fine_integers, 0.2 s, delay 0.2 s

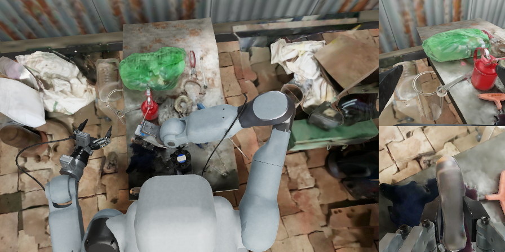R 369 165 104, 17 49 -86, 95 -31 1, 24. L 417 319 229, 92 -28 -27, -30 -95 -2, 101. Camera 8 -21 1276, 34 -2 -94, -3 -100 0
36915,16483,10383,-22355,-16195,-6261,2439,41677,31890,22877,23516,-3763,17853,10140

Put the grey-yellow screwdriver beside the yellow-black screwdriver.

31459,19431,9926,-21175,-17553,-5798,0,41677,31890,22877,23516,-3763,17853,10140
